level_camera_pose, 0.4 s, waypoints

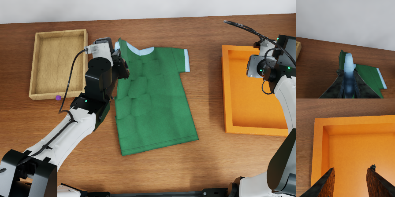R 350 738 417, 6 78 62, 99 1 -11, 34. L -111 678 426, 16 32 93, 95 -29 -6, 11. Camera 903, -2 93 37, 100 2 0
R587684354506578562599501489034 L472669356516532593595471494011

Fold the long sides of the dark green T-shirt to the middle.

R587684354506578562599501489035 L467677364519540590593464497000
